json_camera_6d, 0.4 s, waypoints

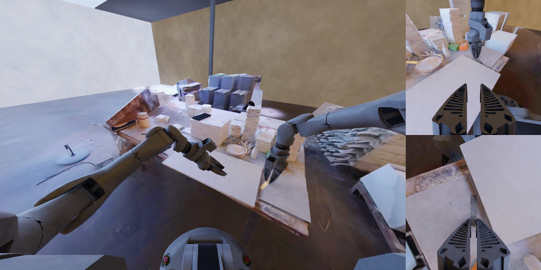R 385 263 728, 0 86 50, -62 -40 68, 16. L 105 187 656, 72 54 44, 14 50 -85, 38. Base. Camera 610, 0 -86 -51
{"right": {"position": [0.385, 0.263, 0.728], "rotation": [-0.785, 0.311, -0.535, -0.619, -0.396, 0.678], "gripper": 0.016}, "left": {"position": [0.105, 0.187, 0.656], "rotation": [0.679, -0.676, -0.285, 0.142, 0.502, -0.853], "gripper": 0.038}, "base": [0.000, 0.000, 0.000]}

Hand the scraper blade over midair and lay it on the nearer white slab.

{"right": {"position": [0.385, 0.258, 0.722], "rotation": [-0.787, 0.309, -0.534, -0.616, -0.392, 0.683], "gripper": 0.013}, "left": {"position": [0.105, 0.187, 0.656], "rotation": [0.678, -0.678, -0.284, 0.143, 0.501, -0.854], "gripper": 0.039}, "base": [0.000, 0.000, 0.000]}
